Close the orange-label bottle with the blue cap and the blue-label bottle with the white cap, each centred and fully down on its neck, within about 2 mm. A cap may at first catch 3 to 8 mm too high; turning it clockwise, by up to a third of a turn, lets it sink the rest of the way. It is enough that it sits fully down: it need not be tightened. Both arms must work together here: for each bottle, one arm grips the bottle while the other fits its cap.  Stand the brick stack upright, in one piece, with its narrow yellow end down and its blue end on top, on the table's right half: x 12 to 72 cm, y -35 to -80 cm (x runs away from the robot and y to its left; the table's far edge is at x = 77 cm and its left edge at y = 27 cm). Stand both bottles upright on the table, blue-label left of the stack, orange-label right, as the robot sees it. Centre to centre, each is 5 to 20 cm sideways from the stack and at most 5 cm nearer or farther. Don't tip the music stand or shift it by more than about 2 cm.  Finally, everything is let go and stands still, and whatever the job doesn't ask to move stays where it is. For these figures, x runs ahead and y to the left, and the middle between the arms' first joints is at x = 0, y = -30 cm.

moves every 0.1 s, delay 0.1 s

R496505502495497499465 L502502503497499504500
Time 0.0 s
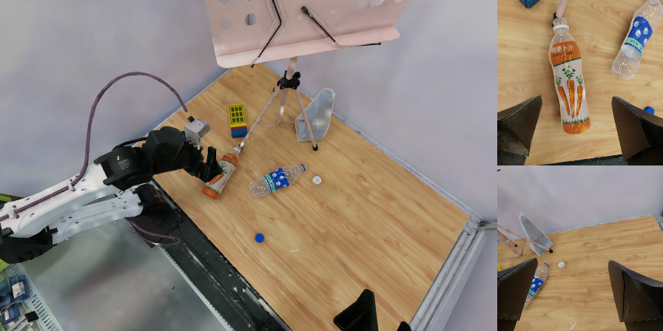C571 R564601218565495576574529439086 L475653304562566542574468441086

R492510505491495498465 L503505506494499509500
R485519509482489496475 L507508512488498517500
R479525513474485494500 L511503518484497520500
R474530516468481491500 L513497522484497520500
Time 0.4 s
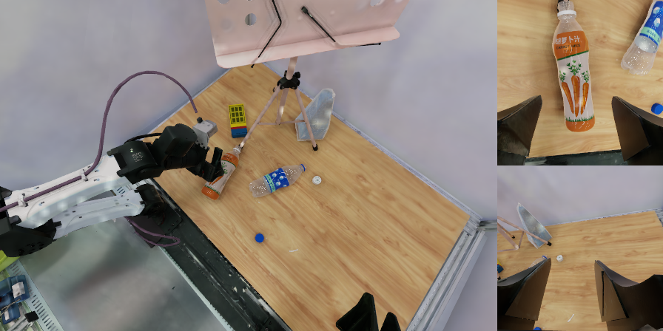C571 R562605219561501579577523440052 L476659305551578535579474444086

R470529516466478490500 L510498520484497519500
R469528514467476488500 L506504511487499516500
R471528511467475488500 L506509507489500512500
R471528511468474487500 L503513502492500508500
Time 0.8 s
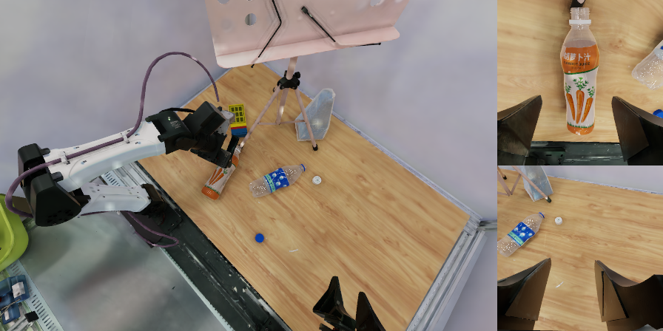C571 R553618226542530586590497457052 L480663312529593522586484451086

R470527512469473487500 L504511502496500504500
R468527513470472487500 L505502503
R469526513471471487500 L506496503
R470524513472471488500 L506494504
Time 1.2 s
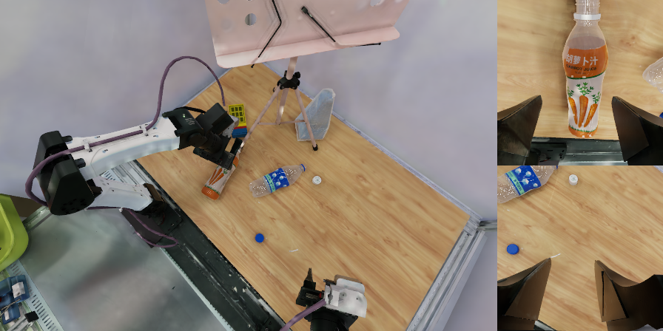C571 R545629230526554580596479482052 L479668311524595518587487452086

R471523513473471488500 L506495504
R469522514473470489500 L505495504
R469523514474469489500 L506495504
R469523514474469491500 L506495504
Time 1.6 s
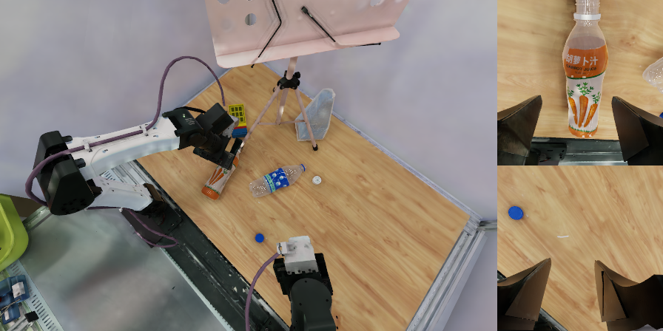C571 R536641235512576564594470518052 L479668311524595518587487452086

R469525514474469491500 L506494504
R468523515474469493500 L506495504
R468524516474469494500 L506494504
R468528515473469495500 L506495504
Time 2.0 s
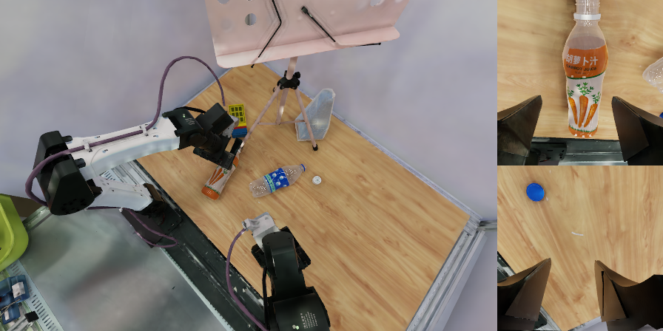C571 R527653240505592539581474552052 L479668311524595518587487452086

R469530513472470496500 L506495504
R471534510475472497500 L506494504
R474537508477475498500 L506494504
R481535503483481500500 L506495504
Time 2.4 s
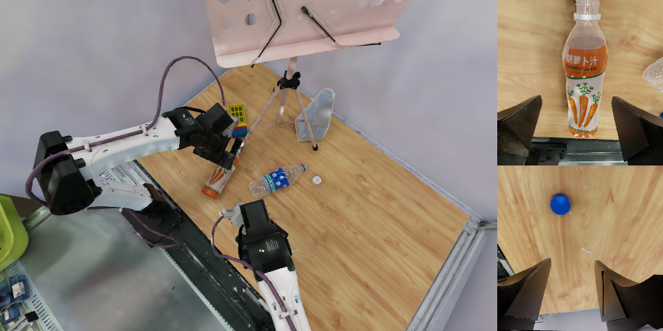C571 R518666245502599513564489576052 L479668311524595518587487452086

R486531503488486501500 L506494504
R491521503494491502500 L506494504
R492515505498494502500 L506495504
R493508504500495502500 L506494504
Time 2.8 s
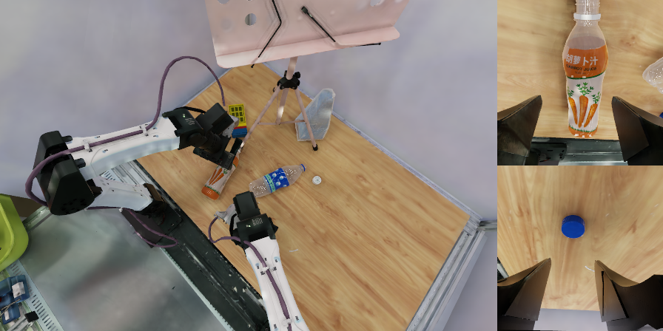C571 R515678246502600500554499584052 L479668311524595518587487452086

R495504501499496501500 L506495504
R496502498498497501500 L506495504
R497502496498497501500 L506495504
R497502496498497501500 L506495504
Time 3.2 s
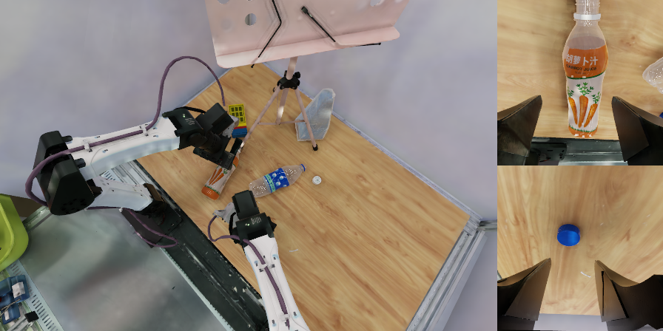C571 R514678248501600501553498585052 L479668311524595518587487452086

R497501495498497501500 L506495504
R498501495497498501500 L505495503
R498501494497498500500 L505495503
R498501494497498500500 L505495503
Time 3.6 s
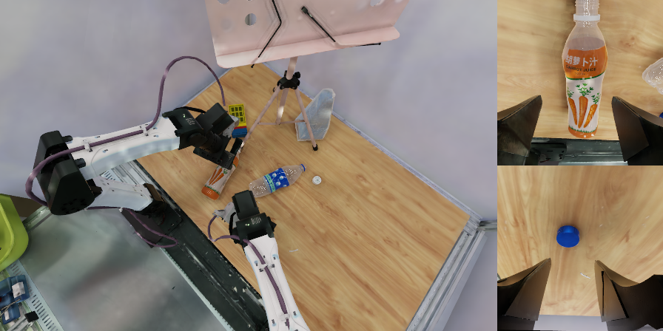C571 R514678248501600502553498585052 L479668312524595518587487452086

R498501494497498500500 L504495503
R498501494497498500500 L504495503
R498501494497498500500 L504495503
R498501494497498500500 L504495503
R499501495497498500500 L504495503
R501501495 L504495502
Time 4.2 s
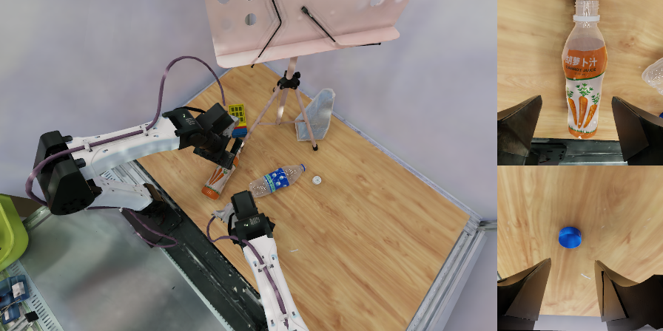C571 R513679248501600501552498585052 L479667312525595518587487452086

R501500496 L503496502
R501500497 L502498501
R501500497
R501499497
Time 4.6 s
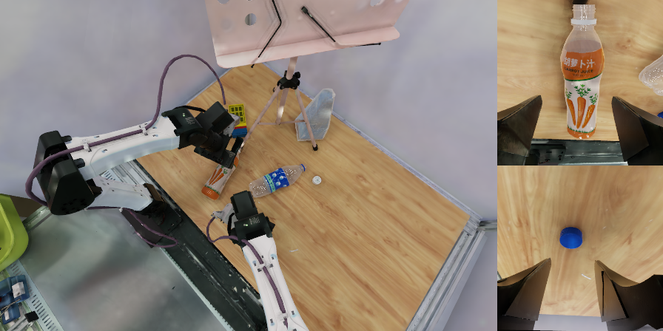C571 R513679247501600501552499586052 L480667312526595519586486452086

R501499497
R501499497
R501499497
R501499497
R501500498
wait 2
R500502498 L501505500
R500505498 L502510500
R499509497 L503518499
R498513497 L503526497499501500500
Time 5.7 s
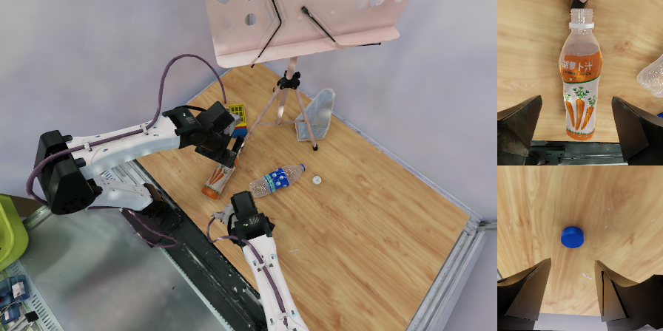C571 R513679247501600500551500586052 L481667313527594519586485451086

R497515499 L501533495
R496516501 L499538493498501502500
R497515503 L499537493498501502500
R497514504 L500534493
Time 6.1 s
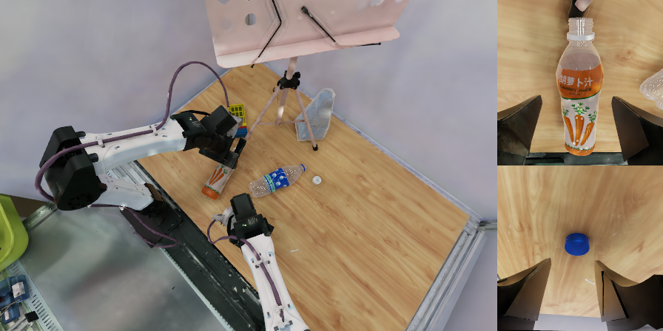C571 R513683245502600497551501586052 L483673314528594519586485451086

R497512505 L500530492
R497510505 L500527492
R497508504 L498522491
R497506503 L497519491
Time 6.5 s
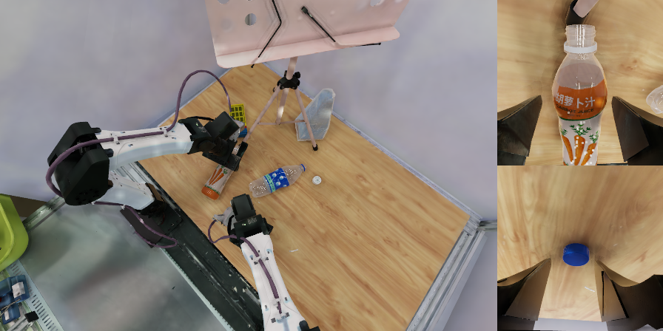C571 R513687246501600498550501586052 L485680314528594519586484451086

R497504502 L495515490
R498503502 L493514490498501503500
R498502502 L492513489498501503500
R499502501 L491513488497501504500
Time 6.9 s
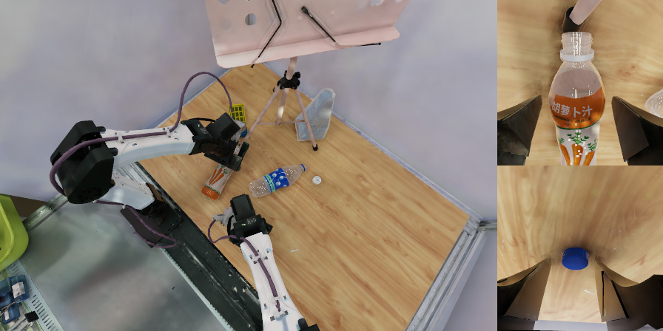C571 R513687246501600498550501586052 L486681315530593520586484451086

R499502501 L490513488497501504500
R499502501 L490513488497501504500
R499502501 L490512488497501504500
R499502501 L490512488497501504500
R499502501 L490512488497501504500
R499502501 L490512488497501504500
L490512488497501504500
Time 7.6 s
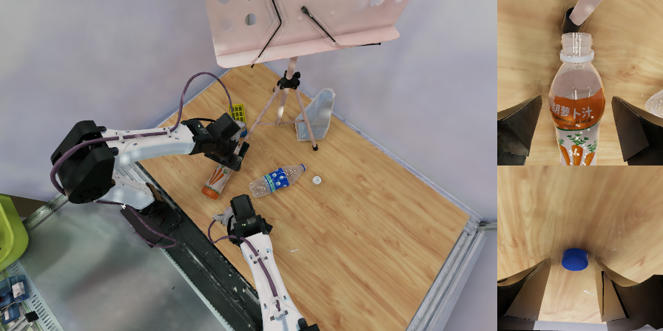C571 R513688246501600499550501586052 L486681315529593520586484451086

L491511489498501503500
L494507493
L497503497
hold
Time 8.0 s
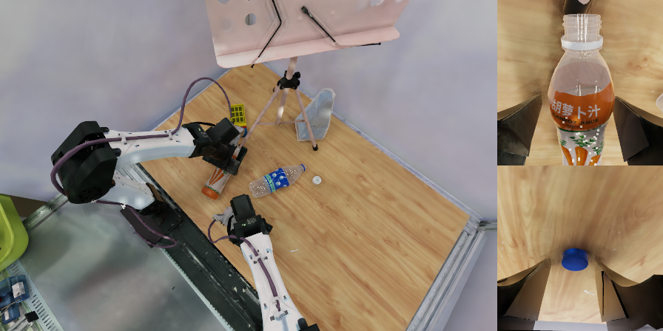C571 R513688246501600499551500586052 L483684312527595518585485450086

hold
hold
hold
R500501499500500500460 L500499500500499500460
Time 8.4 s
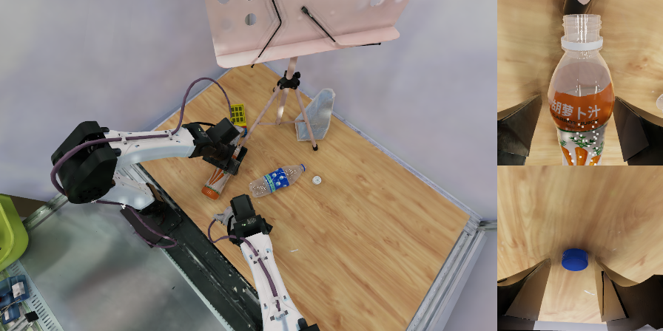C571 R513688246501600499551500586052 L483684312527595518585485450086

R500501499500500500460 L500499500500499500460
R500501499499500501460 L501499500500500500460
R499498498499500501472 L501499501500500500460
R499498499499500501472 L501499501500500500460
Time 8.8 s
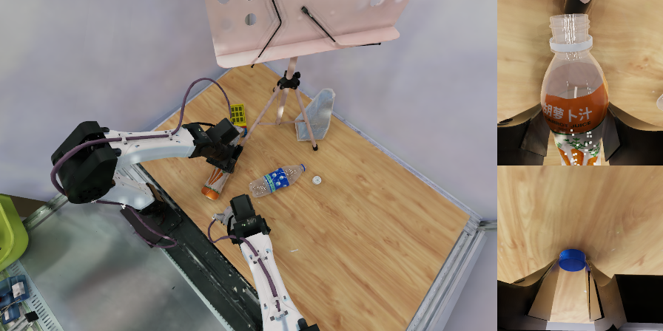C571 R512688246501600500551500586029 L483684312527595518586485451052

R500498498499500500472 L501498501500500500460
R501485498500500501490 L499490498
R502473497500501502490 L497482496501501499490
R513451491502506505490 L497471491503504498490
R524429486505511507490 L499460487505506496490
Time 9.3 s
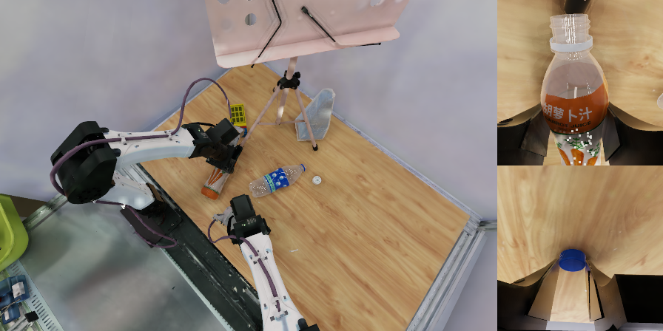C571 R513687244501600497551502586029 L483683311527595518585485450052

R538413481511519511490 L506452481508513493490
R551410474513525513490 L512448478511518491490
R557419465513530514490 L523448475515524488490
R558430457510531514490 L532447474518528484490
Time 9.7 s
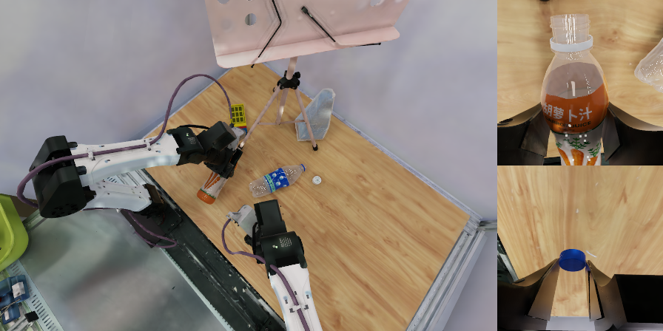C571 R524664242491599512566497575029 L485672304537591519577482439052

R554438455509533513490 L541449475521529480490
R551439456510534513490 L549450478523530477490
R548437460513535511490 L557451479525529473490
R547432464516536509490 L560452478525528471490
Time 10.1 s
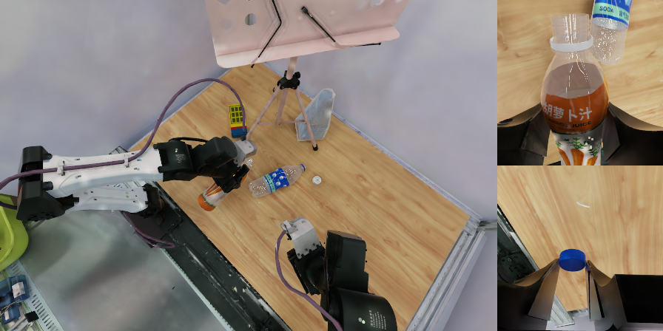C571 R543647229487595527590500545029 L495662292557581517551482416052

R546429468519536506490 L564452476526527469490
R544430467519535505490 L565451475526526467490
R541436469518533503490 L569447472526526466490
R538440472517531501490 L573445470526525465490
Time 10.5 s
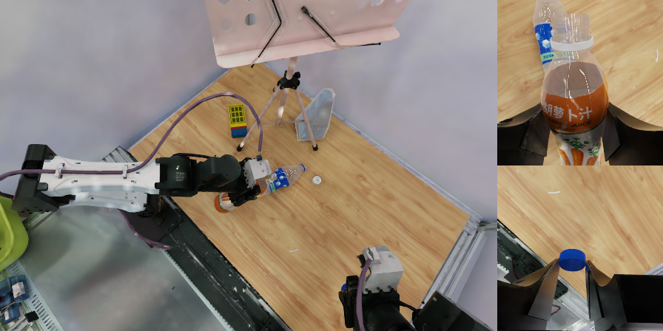C571 R561628219498589546600500504029 L511652281579560510520490402052

R532454481515525500490 L576444467527524465490
R528464489514521499490 L578440464528524464490
R522483502511514499490 L583436460528523461490
R519495511509510498490 L588430457528522458490
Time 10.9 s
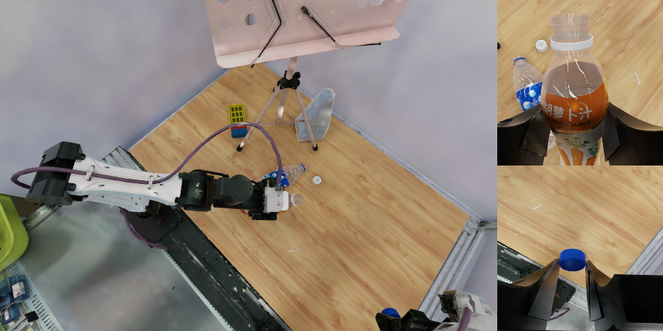C571 R573617211513582555596503473029 L532648268592539496490513401052

R514497514507505496490 L592433453525520455490
R511499513506503496490 L590439451523519453490
R509494508505502495490 L586449450521516453490
R507492506504501495490 L582454451519514453490
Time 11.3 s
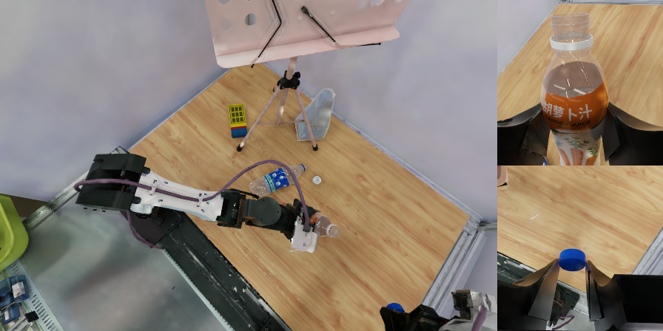C571 R576619214515581557595504469029 L555645254597517482478535409052

R505491504504501495490 L574456454516512455490
R504492503503500496490 L565456457513510456490
R503492502503500496490 L551456466510507461490
R503492502503500496490 L541458472508505465490
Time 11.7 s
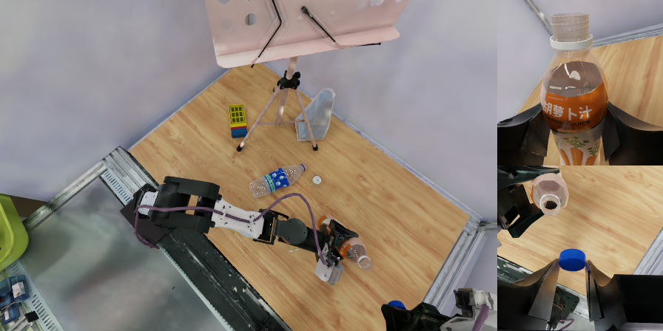C571 R576619215516580558595504468029 L578649239595492470479553418052

R503492502503500496490 L527461480505504472490
R503492502503500496490 L519463485504502477490
R503492501503500496490 L510465492502501483490
R503492501502500496490 L505466496501500486490
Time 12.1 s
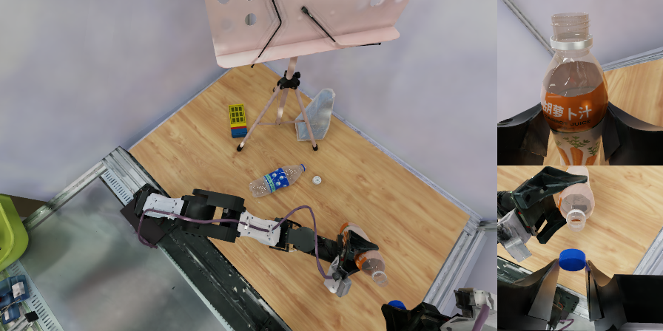C571 R577619215516580558595504468029 L587648233591477465485561422052

R502493501502500496490 L502469498501500489490
R502493501502500497490 L502471499501500490490
R502493501502500497490 L502473499500500491490
R502493500502500497490 L502473499500500491490
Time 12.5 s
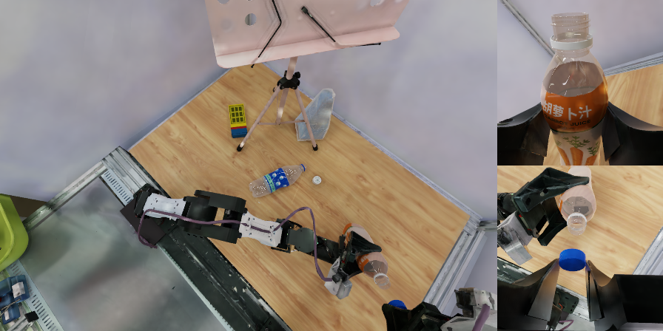C571 R577619215516580558595504468029 L587646232590474464487562422052

R502493500502500497490 L502473499500500491490
R502493501502500497490 L502473499500500491490
R502493501502500497490 L502473499500500491490
R502493500502500497490 L502473499500500491490
R502493500502500497490 L502476500500500492490
R502493501502500497490 L501485500500500494490
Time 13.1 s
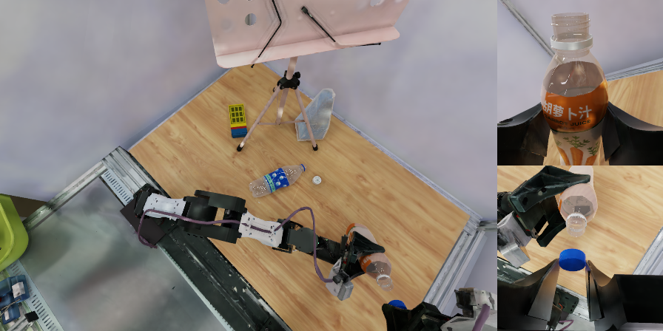C571 R577619215516580558595504468029 L588642232588470464490562422052

R502493501502500497490 L500495500
R502493501502500497490
R502493500502500497490 L501502500
R502493500502500497490 L501504500
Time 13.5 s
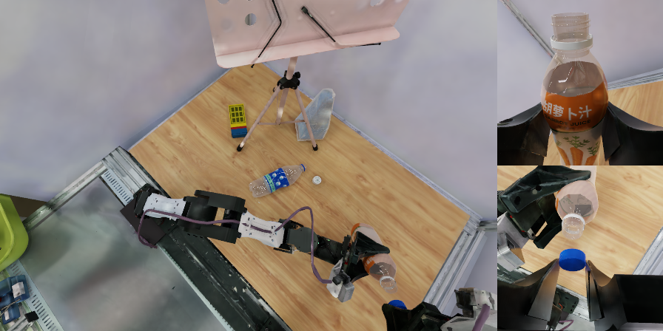C571 R577619215516580558595504468029 L588639232587466464492563422052

R502493500502500497490 L501504500
R502493500502500497490 L501504500
R502493500502500497490 L501504500
R501493501502500497490 L501504500
R501494501502500497490 L501504500
R500494501502500497490 L501504500
R501495500 L501502501
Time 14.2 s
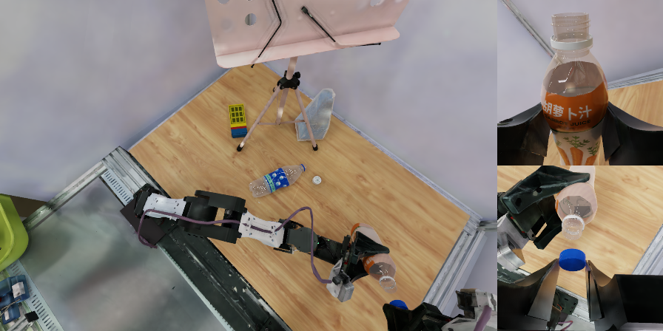C571 R577618215517579559595503468029 L588639232587466464492563422052

R501497500
R501498500
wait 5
R500502503
R501506506499501499490
R501509509
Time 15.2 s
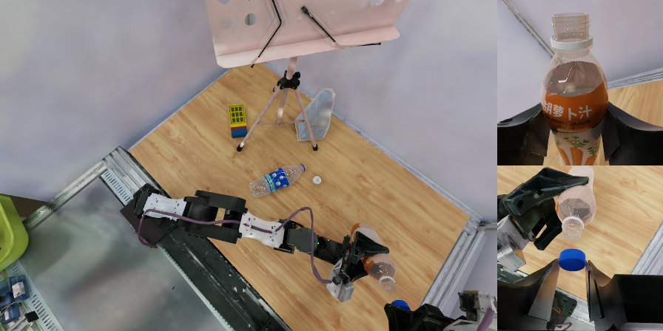C571 R577617216519578560595501468029 L588639232587466464492563422052

R501513509
R503514506498502500490
R504513505498503499490
R504512505498503499490
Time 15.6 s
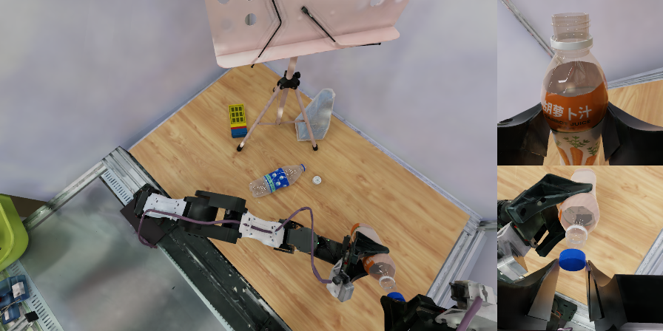C571 R577620219519578560595501469029 L588639232587466464492563422052

R503511506498502499490
R503509504498502499490
R503508502498502499490
R503507500497502500490
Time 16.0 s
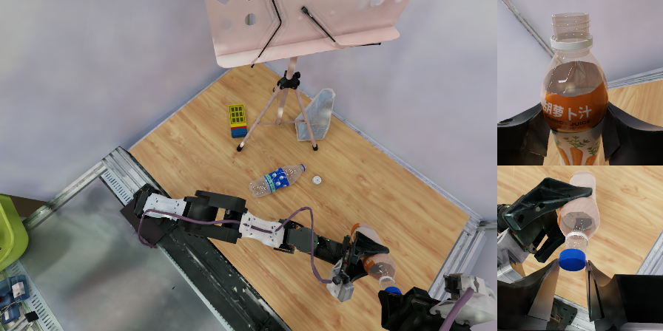C571 R577621220520577560595500468029 L588639232587466464492563422052

R502507499497502500490
R501506498
R501506498
R501506498
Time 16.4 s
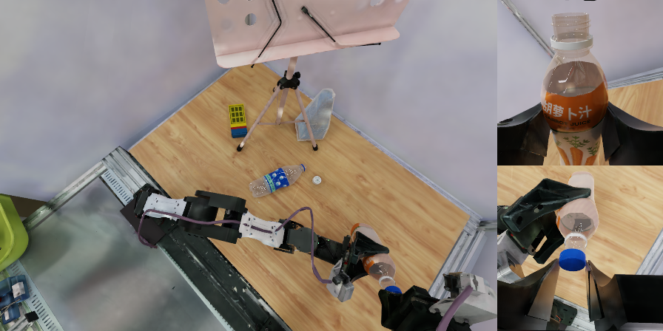C571 R578621221521577560595499468029 L588639232587466464492563422052

R501506499
R501506499
R501506499
R501506499
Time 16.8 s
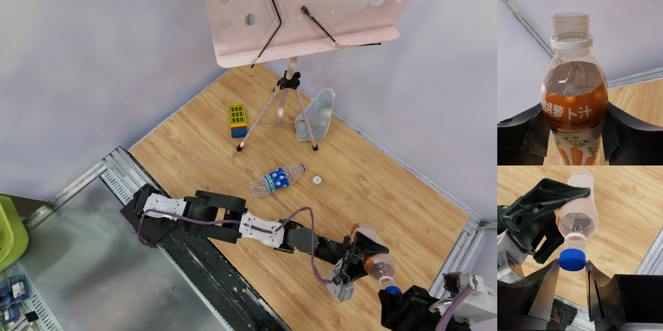C571 R578621221521578559594499467029 L588640232587467464492563423052

R501506499
R501506499
R501506499
R501505499
R501504500
R500502500
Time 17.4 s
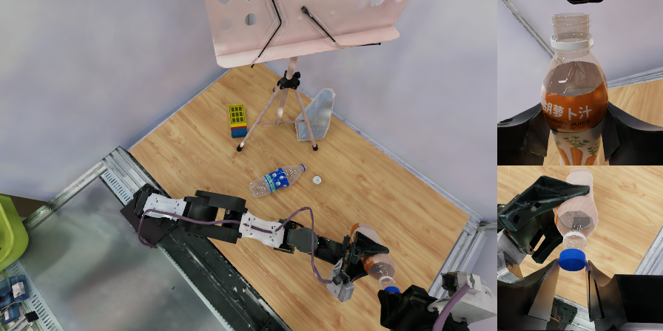C571 R578622220521578558594499467029 L588640232587467464492563423052

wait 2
R501505502
R501508504
R502509505
R502507505
R503505505
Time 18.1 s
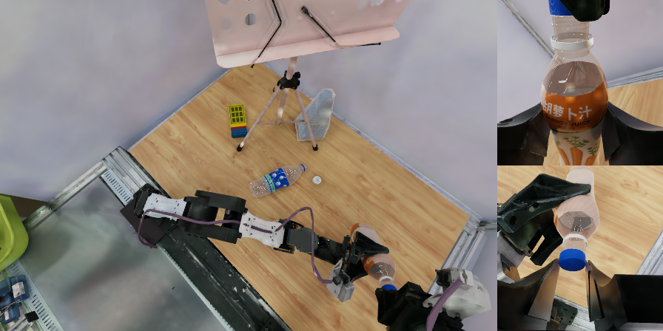C571 R578624221521579558594499467029 L588640232587467464492563423052

R502506505
R501507505
R501508505
R501507505504515513490
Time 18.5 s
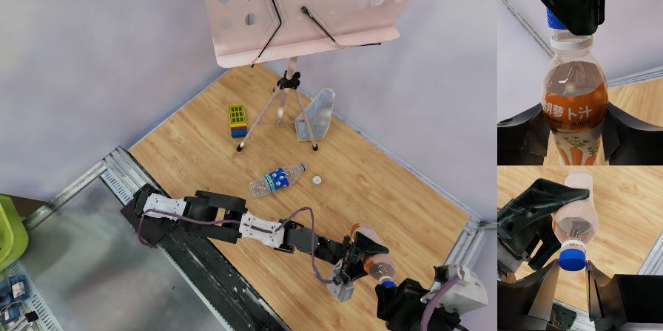C571 R579626222522578558594498467029 L588640232587467464491563423052

R501506505508531525490 L500498500
R500506505512544536490 L499497499
R499507505515551543490 L499496497
R497505505516554545490 L498495496
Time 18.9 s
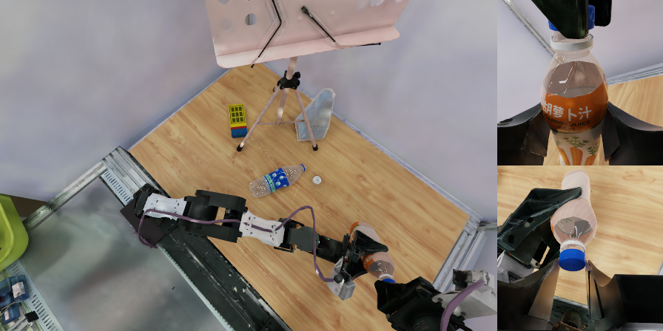C571 R580627223523579557581517444029 L588641233588469464491563423052

R497504505517556546490 L498493496
R497503504516556546490 L498492496
R497502503516557547490 L498492497
R496501503517557546490 L497490497499501497490
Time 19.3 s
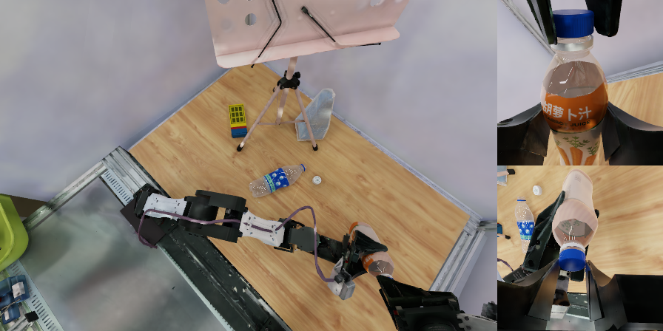C571 R580628223522579558529551419029 L589642233589470464490563423052

R496500503517557546490 L497489496499501496490
R500500500500500500490 L497487497499500495490
R500500500500500500490 L496485498499500495490
R502499500498494495490 L497485499498499495490
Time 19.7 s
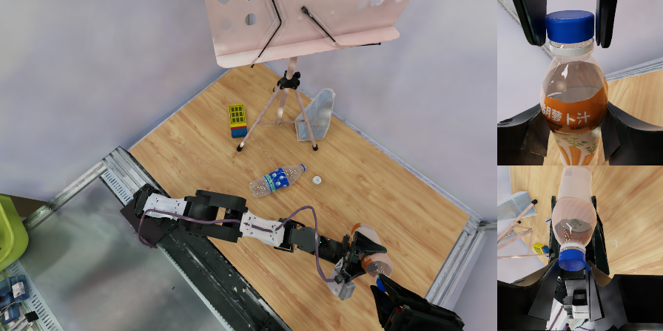C571 R579630223522579557487561422029 L589643232589472463488563424052

R502499499 L496485498498500494490
R502499498 L496485498498500494490
R502499498 L496485497498501494490
R500493494 L496485497498501494490
R499488490 L496485497498501494490
R498488491 L496485497498500494490
R498488492 L496485498498500495490
R499490493 L497487498499500496490
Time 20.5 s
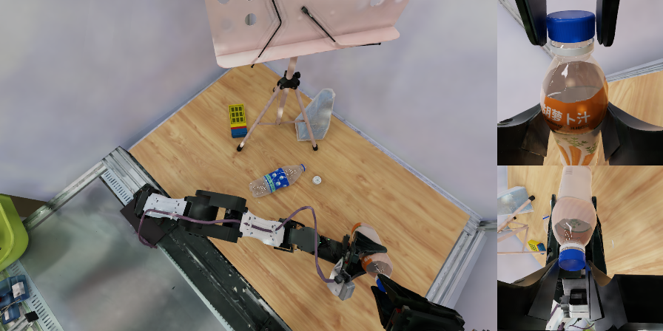C571 R578629223521579558490560421029 L589643232588471463489564424052

R500492493 L497489499499500496490
R500492493 L498489499499500496490
R500492493 L498489499499500496490
R500492493 L498489499499500496490
R500492493 L498489499499500496490
R500492493 L498489499499500496490
R500493494 L498491499499500497490
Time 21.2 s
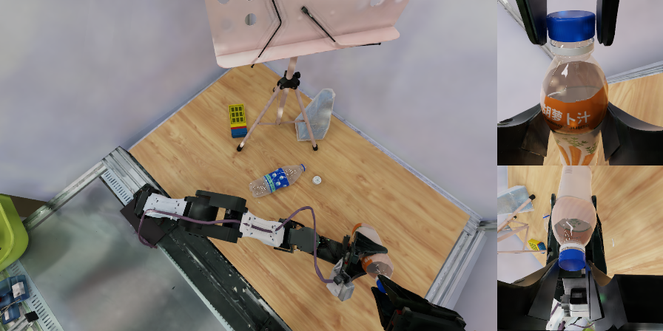C571 R578628223521579558489561421029 L588642232588469463490563423052

R501495496 L499494501
R502498497 L499497502
R503500499 L500498504
R503500499 L500499504
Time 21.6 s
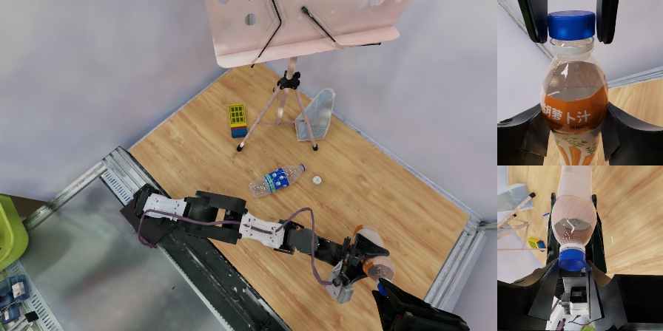C571 R577627222521579558490560421029 L588640230587467462490563423052

R503500500 L500499504
R503500500 L500499504
R503500500 L500499505
R503500500 L500499504
R503501500 L500499504
R503501500 L500499503
R503501500 L500499504
R503501500 L500499504
R503501500 L500499504
R503501500 L500500503
R503501500 L500499503
R502501500500500499531 L500499503
R502501500500500499531 L500499503
R502501500500500499530 L500499503
R499499503 L501502502
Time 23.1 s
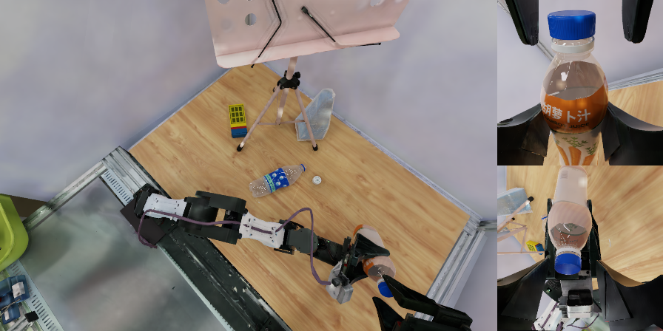C571 R579627220523580556490559420057 L587639230586466462491563423052

R498499504 L501504502
R497498504 L501504502
R497498504 L501504501
R495489497 L501504501
R492479490 L501504501
R489459484502498502500 L501504502
